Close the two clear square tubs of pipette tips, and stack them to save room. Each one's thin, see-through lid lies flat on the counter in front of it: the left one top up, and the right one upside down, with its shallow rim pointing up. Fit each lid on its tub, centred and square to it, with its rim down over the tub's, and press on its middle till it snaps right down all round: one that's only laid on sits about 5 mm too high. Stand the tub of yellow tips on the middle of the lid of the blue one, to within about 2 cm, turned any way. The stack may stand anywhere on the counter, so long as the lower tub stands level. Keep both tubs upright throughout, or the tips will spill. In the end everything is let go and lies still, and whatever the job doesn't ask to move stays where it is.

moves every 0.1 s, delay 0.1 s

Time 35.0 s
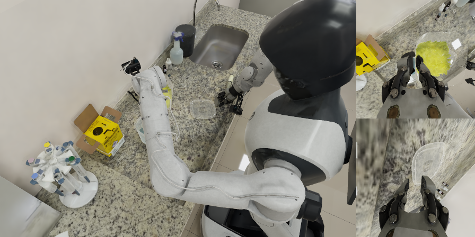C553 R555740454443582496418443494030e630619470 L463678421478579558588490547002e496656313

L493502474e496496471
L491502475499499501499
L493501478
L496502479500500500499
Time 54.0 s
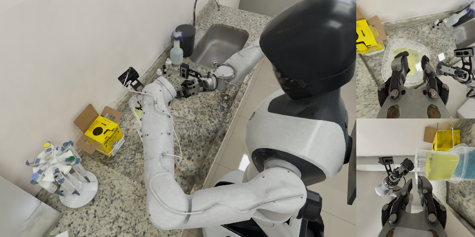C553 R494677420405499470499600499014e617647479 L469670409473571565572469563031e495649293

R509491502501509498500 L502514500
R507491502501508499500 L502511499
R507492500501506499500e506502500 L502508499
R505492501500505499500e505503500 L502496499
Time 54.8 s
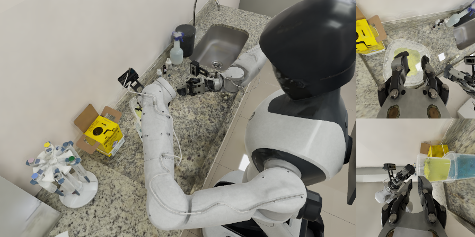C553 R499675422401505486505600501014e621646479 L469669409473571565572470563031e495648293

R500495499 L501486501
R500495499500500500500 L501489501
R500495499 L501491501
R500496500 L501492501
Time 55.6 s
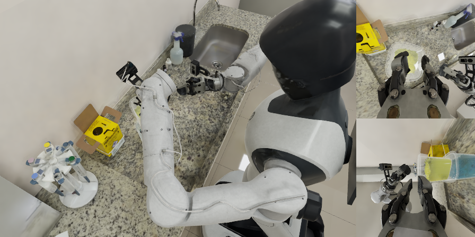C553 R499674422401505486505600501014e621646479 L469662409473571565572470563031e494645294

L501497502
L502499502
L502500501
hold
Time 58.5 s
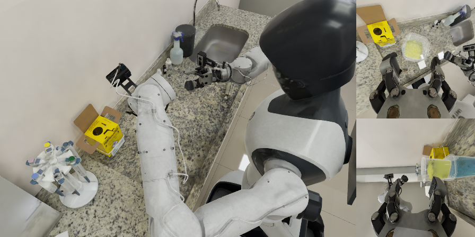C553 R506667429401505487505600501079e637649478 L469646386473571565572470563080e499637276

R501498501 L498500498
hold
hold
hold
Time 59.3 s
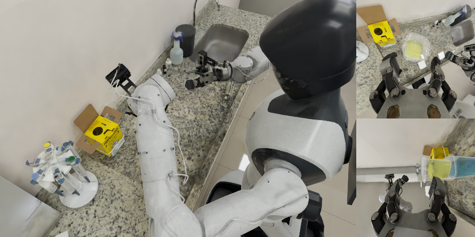C553 R507666430401505487505600501079e638649477 L468646386473571565572470563080e499637276

hold
hold
hold
hold
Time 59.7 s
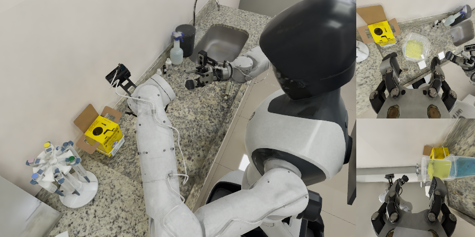C553 R507666430401505487505600501079e638649477 L468646386473571565572470563080e499637276

hold
hold
hold
hold
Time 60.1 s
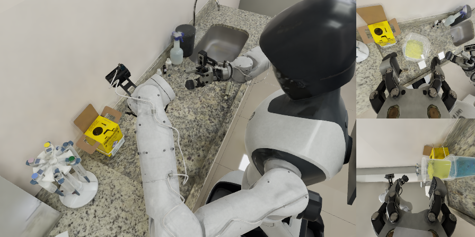C553 R507666429401505487505600501079e638649477 L468646386473571565572470563080e499637276

done
